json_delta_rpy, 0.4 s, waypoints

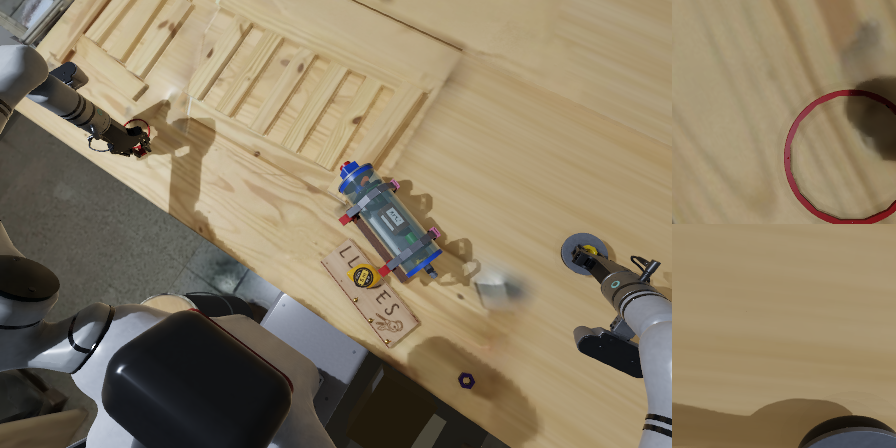R 515 -407 62, 51 7 -86, -14 99 0, 30. L 219 573 12, 0 -2 -100, 89 -46 1, 24. Camera 228 -95 763, 11 19 -97, 54 -84 -10

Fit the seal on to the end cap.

{"right": {"position": {"x": 0.0, "y": -0.1, "z": -0.1}, "grip": 0.00}, "left": {"position": {"x": -1.2, "y": 0.7, "z": -1.3}, "rotation": {"roll": 0.0, "pitch": 0.0, "yaw": 0.2}, "grip": 0.00}}
